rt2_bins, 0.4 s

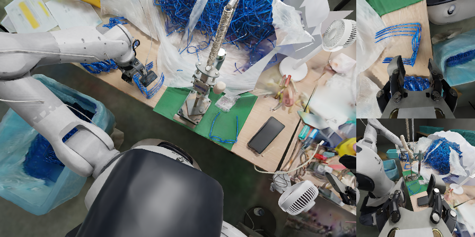R 338 -320 439, 26 96 -8, 97 -26 0, 59. L 313 368 91, -8 -18 -98, -99 14 5, 61. Camera 134 13 921, 16 11 -98, 57 -82 0

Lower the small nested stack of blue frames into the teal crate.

0 128 128 128 128 128 128 135 127 124 95 126 129 102 133
